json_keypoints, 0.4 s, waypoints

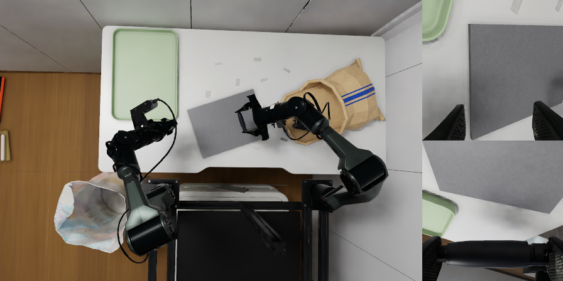R 270 20 148, -10 64 -76, -90 -38 -20, 71. L 243 281 185, 33 -48 -81, 32 -75 58, 44. Camera 160 190 1116, 4 -6 -100, 2 -100 6
{"right": {"points": [282.0, -56.7, 239.6, 311.0, 37.5, 157.5, 228.6, 3.2, 139.5]}, "left": {"points": [203.6, 338.7, 282.3, 253.3, 257.0, 203.1, 232.8, 304.9, 166.5]}}

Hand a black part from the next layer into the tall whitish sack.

{"right": {"points": [283.4, -12.6, 244.0, 284.2, 84.3, 169.0, 242.2, 61.3, 155.3]}, "left": {"points": [203.9, 273.9, 288.4, 250.6, 182.6, 218.3, 237.7, 230.0, 177.3]}}
